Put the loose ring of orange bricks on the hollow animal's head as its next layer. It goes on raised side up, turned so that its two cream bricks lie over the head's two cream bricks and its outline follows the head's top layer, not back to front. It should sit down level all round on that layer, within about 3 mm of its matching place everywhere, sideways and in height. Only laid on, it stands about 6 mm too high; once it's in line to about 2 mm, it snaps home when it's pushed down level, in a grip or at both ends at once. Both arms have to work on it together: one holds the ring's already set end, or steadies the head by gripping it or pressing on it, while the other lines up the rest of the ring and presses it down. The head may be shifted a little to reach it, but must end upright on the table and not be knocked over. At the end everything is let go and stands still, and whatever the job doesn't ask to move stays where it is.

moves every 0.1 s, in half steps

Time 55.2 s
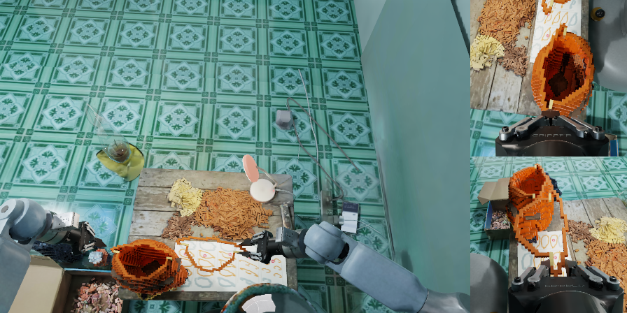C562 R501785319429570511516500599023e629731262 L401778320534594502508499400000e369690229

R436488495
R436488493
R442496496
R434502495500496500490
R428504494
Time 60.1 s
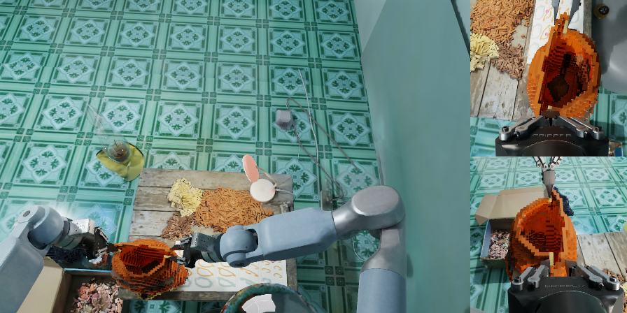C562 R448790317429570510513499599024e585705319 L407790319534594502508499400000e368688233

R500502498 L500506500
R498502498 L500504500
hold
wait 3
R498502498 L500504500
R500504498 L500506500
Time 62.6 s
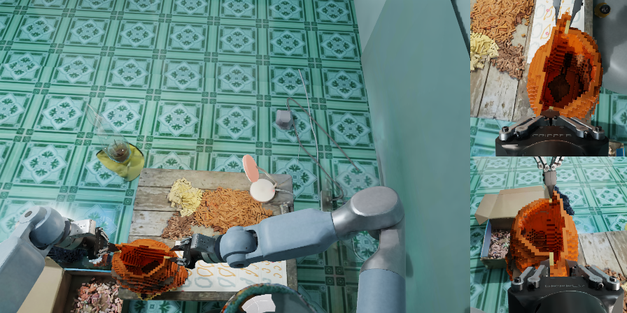C562 R448792316429570509513500599031e585705319 L407791320534594502508499400000e368688234

R500500500500500500520 L500502498
R504500502500502500508 L498500496
R528472499 L488472497
R553442496 L478446496
R563420497 L475426507
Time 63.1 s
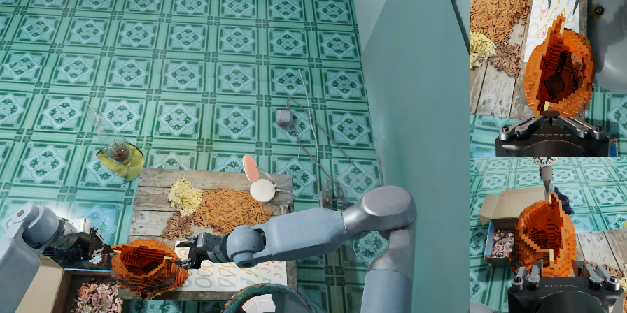C562 R454785316429570509513500599045e591701318 L404786317534594500507497400000e368689231

R561418493e562422487 L475424511
R537452494e535444494 L485452510
R514484498 L493480509
R506504497 L500494504
R504502500 L500494504
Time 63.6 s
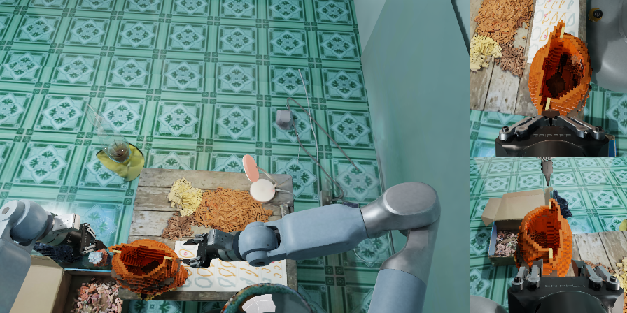C562 R460776315429570509513500599045e598693316 L402778318534594501508498400000e369690229

R504502500 L500494504
R504502500 L500494504
R504502502 L500494504
R504502502 L500496504
R504502502
R504500500
R504500500
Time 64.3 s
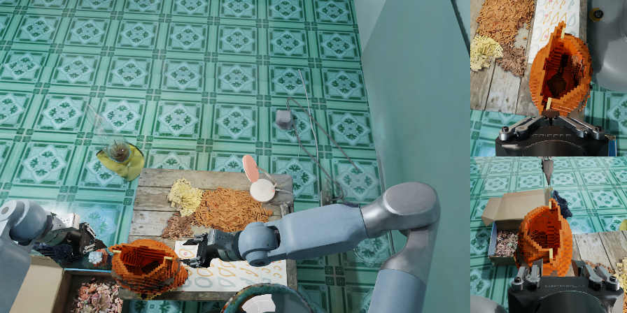C562 R460776315429570509513500599045e598693316 L402778319534594501508499400000e369690228

hold
R504502502
R504502502
hold
hold
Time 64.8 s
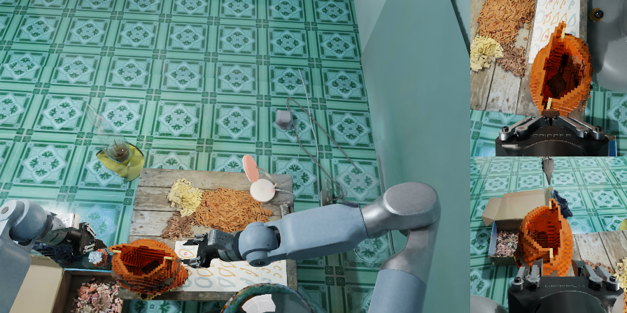C562 R460776315429570509513500599045e598693316 L402778319534594502508499400000e369690228

hold
hold
hold
hold
hold
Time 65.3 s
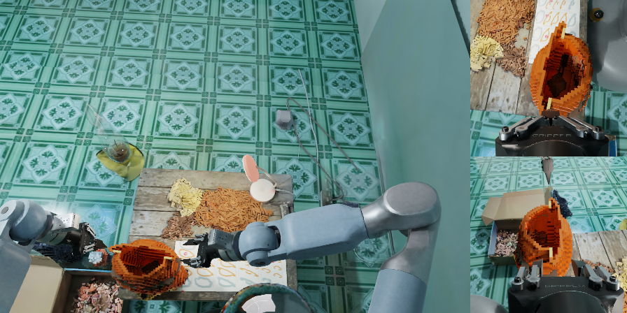C562 R460777315429570509513500599045e598692316 L402778319534594502508499400000e369690228

done
